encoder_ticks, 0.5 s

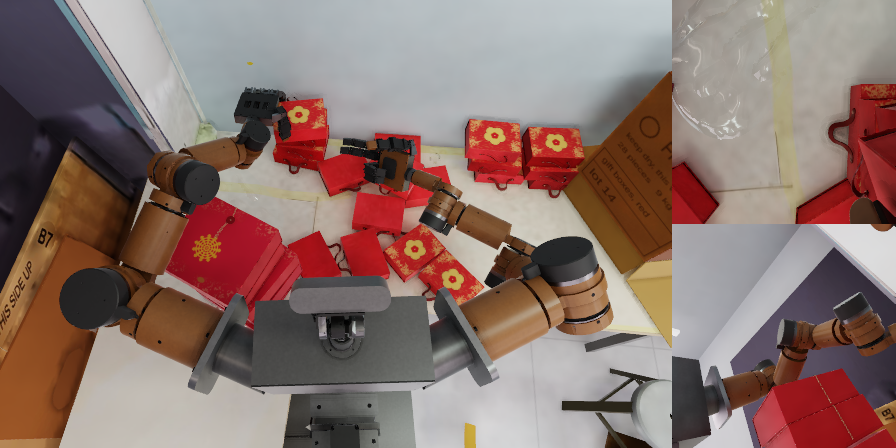R joints 130 -87 50 59 9 -22 -31, 574 -78 346, -17 77 61, -11 -63 77, 150, tips -94 -47 167, -182 -206 117, -160 -231 112, -37 -90 44, -19 -109 34. L joints -20 91 -120 52 -48 -40 59, 748 204 273, -12 -21 -97, 86 47 -21, 102, tips -85 44 167, -150 176 139, -119 192 143, -37 90 43, -18 109 35. Camera -213 -3 1569, 40 1 -92, -2 -100 -2
3528,1062,2614,2722,2151,1799,1692,150,-94,-47,167,-182,-206,117,-160,-231,112,-37,-90,44,-19,-109,34,1816,3078,688,2637,1504,1591,2718,102,-85,44,167,-150,176,139,-119,192,143,-37,90,43,-18,109,35

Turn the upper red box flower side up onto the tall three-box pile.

3528,1062,2614,2722,2151,1799,1692,150,-94,-47,166,-183,-206,117,-160,-231,112,-37,-90,43,-19,-109,34,1863,3093,686,2574,1501,1599,2732,98,-85,43,167,-149,176,139,-119,192,143,-37,90,43,-19,109,35
